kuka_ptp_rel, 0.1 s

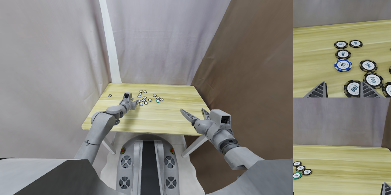R joints -143 4 8 -166 4 -23 7, 214 -256 173, 93 1 -36, 1 -100 0, 119. L joints 84 14 10 -130 -14 53 6, 430 116 44, 84 -22 -50, -25 -97 0, 46. Base. Camera -109 25 571, 74 -1 -68, 0 -100 1

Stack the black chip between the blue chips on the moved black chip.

L: PTP_REL {A1 0.00, A2 0.21, A3 0.21, A4 0.10, A5 0.00, A6 -0.12, A7 -0.20}
L: GRIP(46.4)
